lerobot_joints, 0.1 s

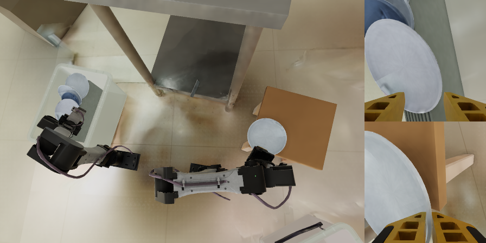R joints -76 51 44 -63 -28 36, 120 -387 354, 54 -18 -82, -79 24 -57, 3. L joints 69 82 26 3 17 88, 153 508 231, 47 45 -76, -26 -75 -60, 36. Camera 31 -214 1126, 21 17 -96, 17 -98 -14
{"right_j1.pos": -76.4, "right_j2.pos": 50.8, "right_j3.pos": 44.4, "right_j4.pos": -63.3, "right_j5.pos": -28.3, "right_j6.pos": 35.9, "right_grip.pos": 3, "left_j1.pos": 69.1, "left_j2.pos": 81.8, "left_j3.pos": 26.2, "left_j4.pos": 3.1, "left_j5.pos": 16.6, "left_j6.pos": 88.5, "left_grip.pos": 38}

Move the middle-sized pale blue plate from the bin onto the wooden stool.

{"right_j1.pos": -75.9, "right_j2.pos": 49.4, "right_j3.pos": 39.0, "right_j4.pos": -58.5, "right_j5.pos": -27.8, "right_j6.pos": 35.5, "right_grip.pos": 0, "left_j1.pos": 68.9, "left_j2.pos": 90.0, "left_j3.pos": 24.8, "left_j4.pos": 12.1, "left_j5.pos": 15.9, "left_j6.pos": 88.8, "left_grip.pos": 38}
